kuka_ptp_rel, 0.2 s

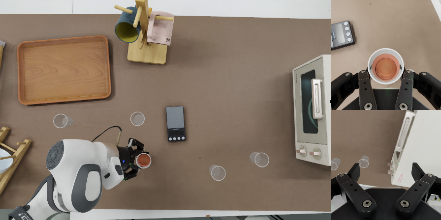R joints -3 -5 0 -93 -3 83 -15, 502 -452 373, -8 -5 -100, 22 -98 3, 87. L joints -39 -7 -5 -147 -57 141 109, 322 60 65, -15 -54 -83, -97 23 2, 50. Camera 434 -16 865, 9 0 -100, 0 -100 0

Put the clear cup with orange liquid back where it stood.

L: PTP_REL {A1 -0.06, A2 0.64, A3 -0.14, A4 -0.07, A5 -0.38, A6 0.52, A7 0.54}
L: GRIP(51.2)
